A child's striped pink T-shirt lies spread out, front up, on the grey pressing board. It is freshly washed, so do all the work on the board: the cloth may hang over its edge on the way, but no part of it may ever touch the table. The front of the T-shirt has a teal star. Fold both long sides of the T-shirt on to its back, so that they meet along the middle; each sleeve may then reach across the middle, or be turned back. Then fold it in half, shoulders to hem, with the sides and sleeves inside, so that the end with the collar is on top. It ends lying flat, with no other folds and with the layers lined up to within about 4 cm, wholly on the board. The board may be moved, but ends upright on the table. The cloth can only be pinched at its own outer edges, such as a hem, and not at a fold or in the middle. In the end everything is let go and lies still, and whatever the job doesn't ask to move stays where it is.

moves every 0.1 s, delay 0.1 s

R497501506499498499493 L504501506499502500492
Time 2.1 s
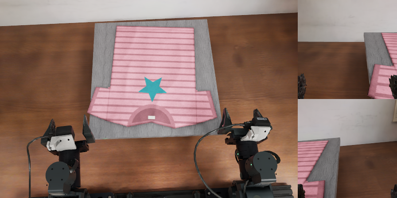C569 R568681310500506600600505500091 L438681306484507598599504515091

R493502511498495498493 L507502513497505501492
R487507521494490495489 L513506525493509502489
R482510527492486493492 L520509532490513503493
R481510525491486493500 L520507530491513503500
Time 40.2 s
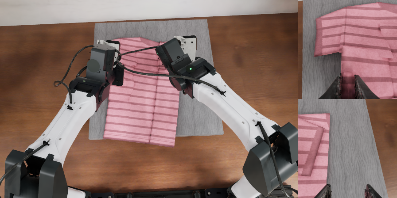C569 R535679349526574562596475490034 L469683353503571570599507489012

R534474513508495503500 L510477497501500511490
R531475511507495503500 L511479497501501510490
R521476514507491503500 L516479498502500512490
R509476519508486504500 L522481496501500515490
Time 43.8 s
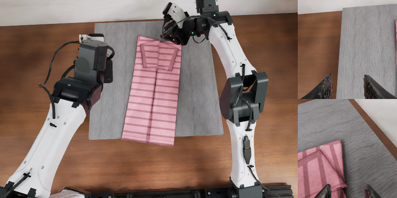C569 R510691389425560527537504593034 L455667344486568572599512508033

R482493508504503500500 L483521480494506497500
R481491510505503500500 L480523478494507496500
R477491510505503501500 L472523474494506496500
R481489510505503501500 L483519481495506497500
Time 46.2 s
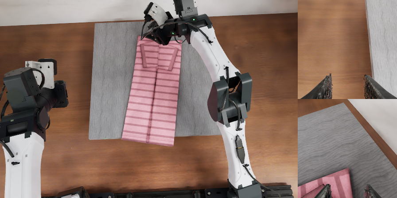C569 R497691391426559532540501592034 L430671329498571571600500503033

L502504500
L501503500
L500503500
L500502501
L500502501
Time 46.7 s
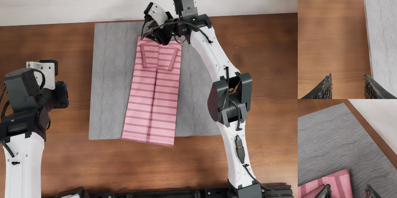C569 R497691391426559532540501592034 L431672329499571570600499502033

hold
hold
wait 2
R498508500
R495515502
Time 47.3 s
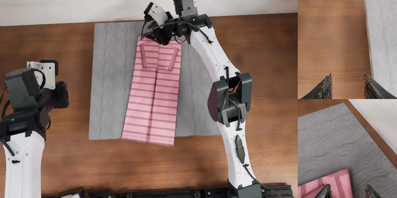C569 R497692391426559532540501592034 L431673329499572570600499502033

R496512502
R496515501499501499500
R495521500
R495524500
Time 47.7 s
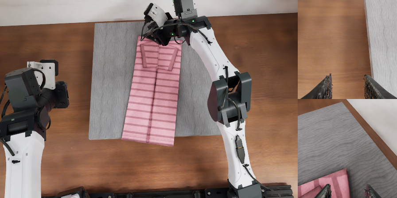C569 R497693392426559533540500592034 L431673329499572570600499502033

R495520499
R495519499
R496521499
R496521499
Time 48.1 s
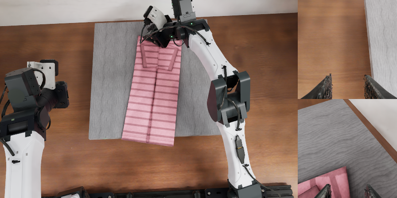C569 R497696392426559533541500591034 L431673329499572570600499502033

R496520499
R496519498
R496517498
R496516498
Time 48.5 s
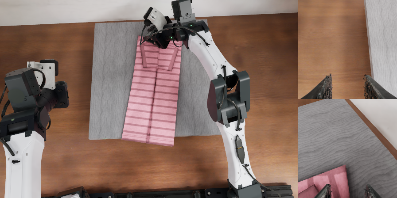C569 R497698392426559533541500591034 L431673329499572570600499502033

R496515498
R496514497
R495514497
R496513497498500499487
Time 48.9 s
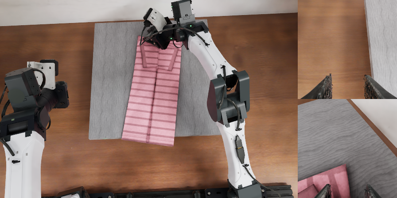C569 R496699392426559533541500591034 L431673329499572570600499502033

R497510498499500499487
R499509498499500499487
R500509498498500499493
R501509498498500499482
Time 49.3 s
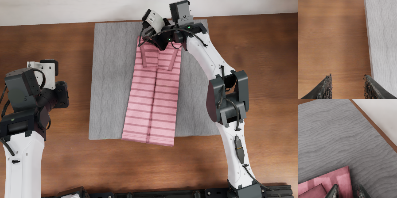C569 R495700391426559533540500591016 L431673329499572570600499502033

R501509498498500499485
R501508498498500499489
R501508498498500499490
R501508498498500499490
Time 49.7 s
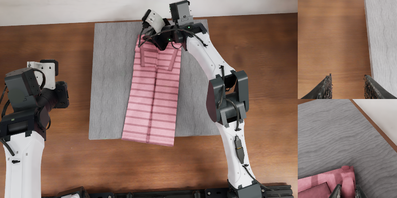C569 R495700391426559533540500591012 L431673329499572570600499502033

R500507499
R500507499
R500507499
R500507499
R500506499
R500506499
R500505500
R500505500
R500504500
R501497501502499500490
R501489501503499501490
R502471500507497502490
R502452500511495503490
R502431499516494505490
R502409499521494507490
R501412499519495507490
R500417499517495507490
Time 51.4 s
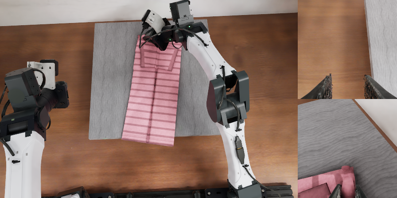C569 R495696391426558533537496593012 L431673329499572570600499502033

R500427499515496507490
R500412500520496508490
R500412501520496509490
R500414500519497508490
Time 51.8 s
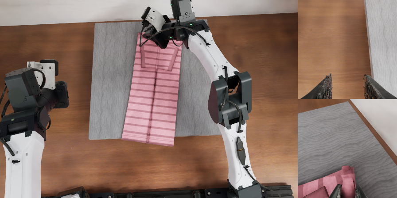C569 R495692390425557534536493593012 L431673329499572570600499502033

R501422499516497508490
R501408498520497509490
R501412498519497508490
R501415498518497508490
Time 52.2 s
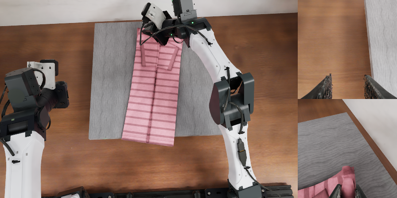C569 R495687391424554535536490593012 L431673329499572570600499502033

R501422497517497508490
R501428498516497507490
R502410497520497509490
R502411497519497508490
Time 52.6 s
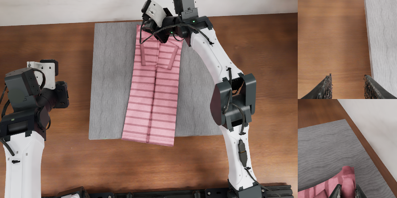C569 R495683391423552537536488592012 L431673329499572570600499502033

R502418496517498507490
R503413497519499508490
R504425497516499507490
R504424496516499507490
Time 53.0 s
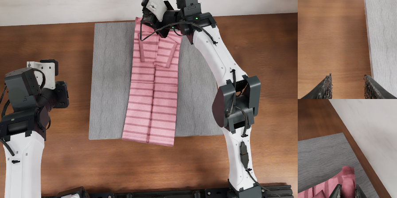C569 R494673391421546540536481591012 L431673329499572570600499502033

R504429496515499506490
R504426496516499507490
R504429496515499506490
R504432495514499506490
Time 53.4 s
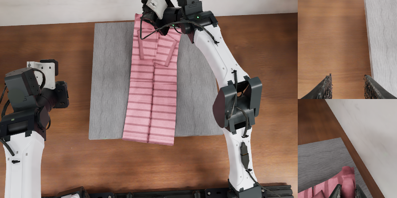C569 R494670392421544542536479591012 L431673329499572570600499502033

R504436495513499506490
R505441494512499505490
R505442494512499505490
R505442494512499505490
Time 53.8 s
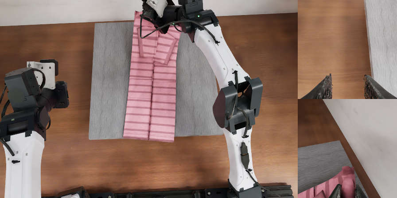C569 R494667392420543542536478591012 L431673329499572570600499502033

R504446495511499505490
R504459496509499504490
R502480498504500502490
hold
